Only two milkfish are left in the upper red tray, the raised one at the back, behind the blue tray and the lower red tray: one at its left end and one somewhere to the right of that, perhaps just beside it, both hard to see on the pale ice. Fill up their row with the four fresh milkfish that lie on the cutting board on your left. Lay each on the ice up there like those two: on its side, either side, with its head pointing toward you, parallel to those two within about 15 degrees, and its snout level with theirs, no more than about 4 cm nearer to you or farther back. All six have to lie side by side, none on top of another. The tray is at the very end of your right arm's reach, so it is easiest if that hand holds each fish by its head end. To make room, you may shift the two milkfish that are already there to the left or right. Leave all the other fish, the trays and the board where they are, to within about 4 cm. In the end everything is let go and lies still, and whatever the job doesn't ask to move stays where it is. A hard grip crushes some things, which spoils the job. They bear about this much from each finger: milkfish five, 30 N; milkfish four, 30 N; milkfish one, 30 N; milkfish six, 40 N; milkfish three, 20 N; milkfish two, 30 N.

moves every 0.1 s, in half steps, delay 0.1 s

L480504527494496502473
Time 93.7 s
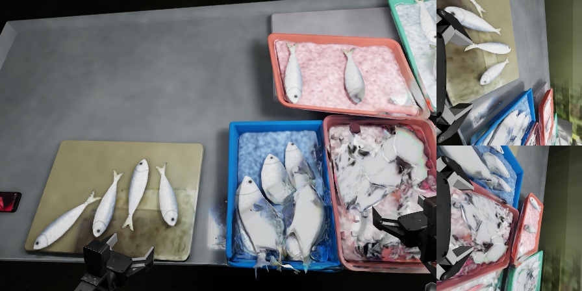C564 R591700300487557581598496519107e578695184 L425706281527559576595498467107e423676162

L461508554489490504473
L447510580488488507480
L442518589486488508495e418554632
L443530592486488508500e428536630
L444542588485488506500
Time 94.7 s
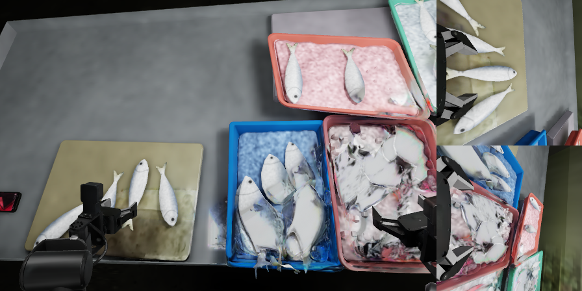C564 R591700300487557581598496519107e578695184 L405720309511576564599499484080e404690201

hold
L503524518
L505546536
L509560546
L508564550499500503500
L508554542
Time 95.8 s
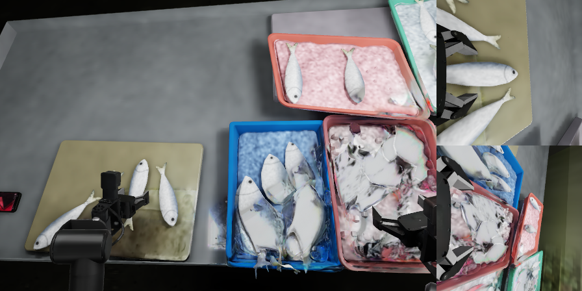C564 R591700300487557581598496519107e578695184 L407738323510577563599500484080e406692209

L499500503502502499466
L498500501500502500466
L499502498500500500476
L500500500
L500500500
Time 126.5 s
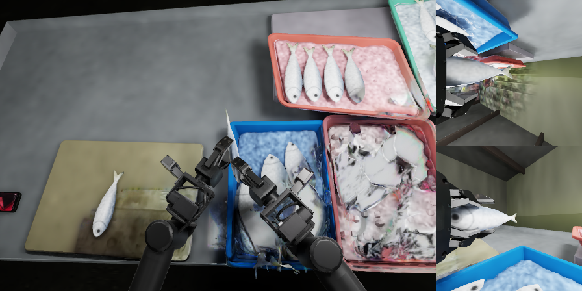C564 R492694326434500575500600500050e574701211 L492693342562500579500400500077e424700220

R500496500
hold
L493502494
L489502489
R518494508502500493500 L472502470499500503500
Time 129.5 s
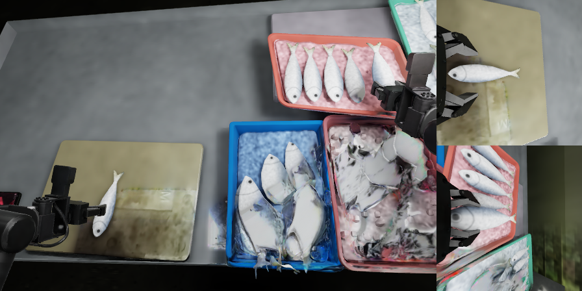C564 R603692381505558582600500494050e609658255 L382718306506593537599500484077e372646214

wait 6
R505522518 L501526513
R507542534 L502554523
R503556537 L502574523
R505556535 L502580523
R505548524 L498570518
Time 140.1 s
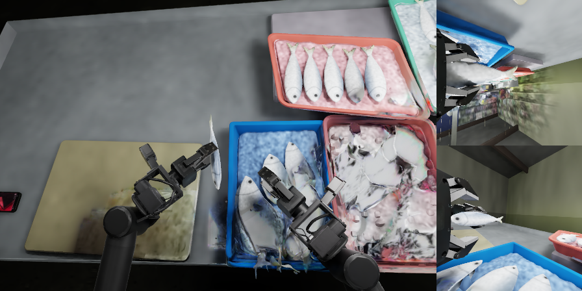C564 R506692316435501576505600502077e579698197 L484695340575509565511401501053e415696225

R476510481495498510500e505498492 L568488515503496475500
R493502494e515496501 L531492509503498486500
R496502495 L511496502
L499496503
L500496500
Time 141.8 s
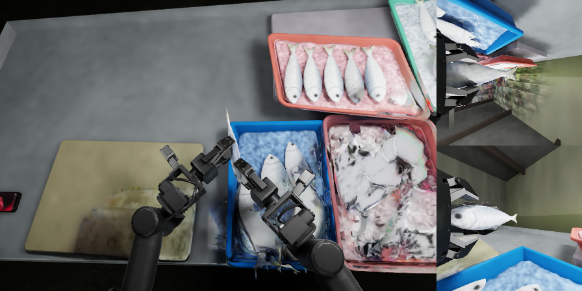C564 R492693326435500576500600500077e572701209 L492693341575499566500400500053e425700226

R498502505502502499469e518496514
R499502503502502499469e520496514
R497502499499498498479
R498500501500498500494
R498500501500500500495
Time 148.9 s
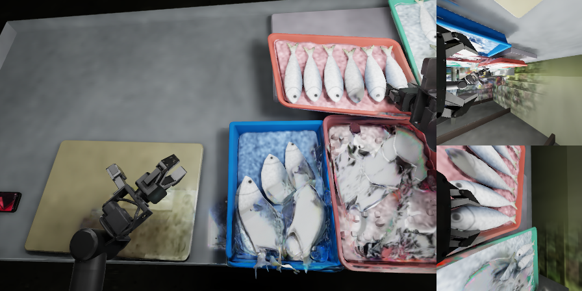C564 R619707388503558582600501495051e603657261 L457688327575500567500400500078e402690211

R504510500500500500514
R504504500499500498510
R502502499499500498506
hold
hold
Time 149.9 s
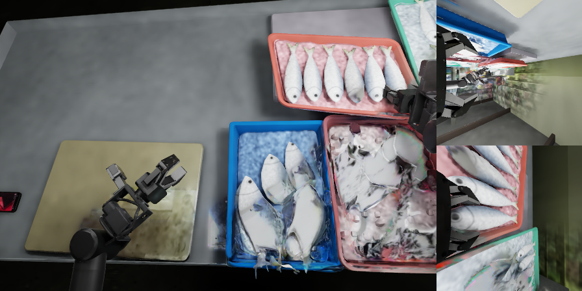C564 R620708388504557582600500495060e603657260 L457688327575500567500400500078e402690211

R500478494
R499458485
R493440471
R485440456
R471448436
R460454419
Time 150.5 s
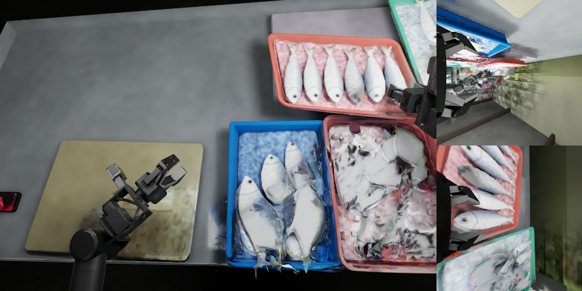C564 R616695379504558582600500495060e612657250 L457688327575500567500400500078e402690211

R457460409
R456462408
R464470424e523514438
R472476438e514514452
R482484464
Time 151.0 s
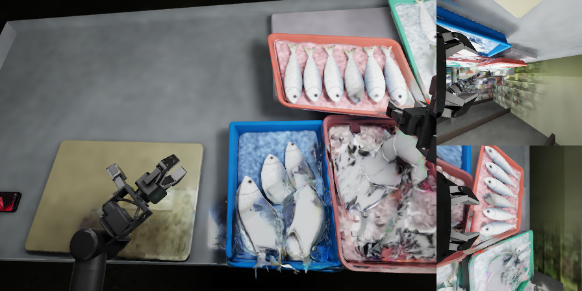C564 R607687359504558582600500495060e621659235 L457688327575500567500400500078e402690211

R494492485
R500498496
hold
hold
hold
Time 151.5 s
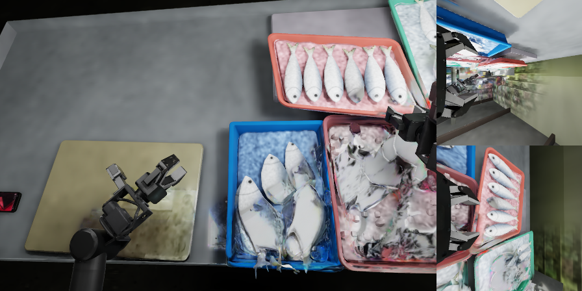C564 R605686356504558582600500496060e622660232 L457688327575500567500400500078e402690211

hold
hold
hold
hold
hold
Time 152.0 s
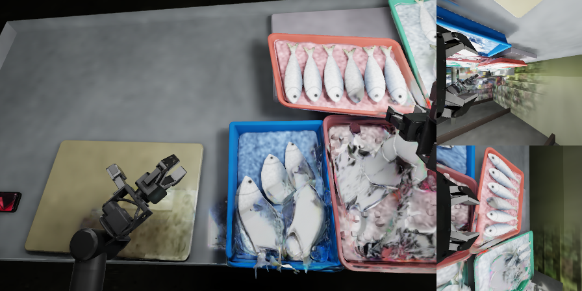C564 R606685356504558582600500495060e622660232 L457688327575500567500400500078e402690211

hold
hold
hold
hold
hold
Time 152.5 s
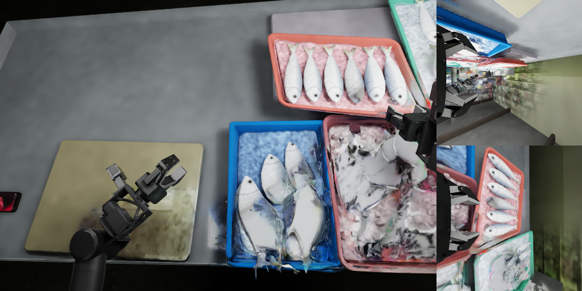C564 R606685356504558582600500495060e622660232 L457688327575500567500400500078e402690211

done
